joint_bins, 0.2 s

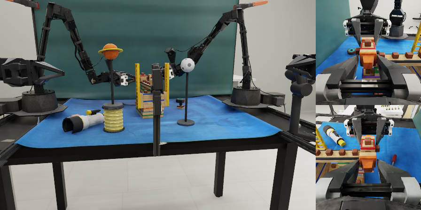R joints -35 11 40 117 50 -144, 134 -25 162, -18 95 -26, 98 19 0, 30. L joints 22 14 56 13 -72 -5, 121 50 160, 17 -99 2, -99 -17 0, 31. Camera -979 107 274, 96 -14 -22, -15 -99 0

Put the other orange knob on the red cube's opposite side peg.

129 129 127 129 128 127 88 128 128 128 128 128 128 89
